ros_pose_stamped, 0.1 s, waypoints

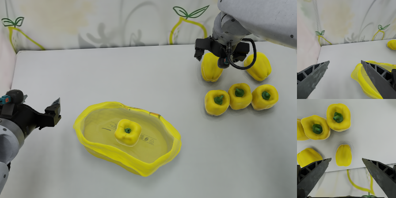R 543 -169 116, 13 1 -99, 15 99 3, 81. L 398 295 195, 77 -14 -62, -16 -99 2, 83. Camera 86 51 833, 43 -2 -90, -5 -100 0
right_pose: {position: {x: 0.5432, y: -0.1692, z: 0.1164}, orientation: {x: 0.074, y: 0.995, z: 0.011, w: 0.063}}
right_gripper: {position: 0.0810}
left_pose: {position: {x: 0.3980, y: 0.2953, z: 0.1952}, orientation: {x: 0.896, y: -0.068, z: 0.435, w: 0.047}}
left_gripper: {position: 0.0826}

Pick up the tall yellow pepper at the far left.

right_pose: {position: {x: 0.5506, y: -0.1810, z: 0.1141}, orientation: {x: 0.072, y: 0.995, z: 0.007, w: 0.065}}
right_gripper: {position: 0.0820}
left_pose: {position: {x: 0.3981, y: 0.2948, z: 0.1953}, orientation: {x: 0.896, y: -0.068, z: 0.436, w: 0.046}}
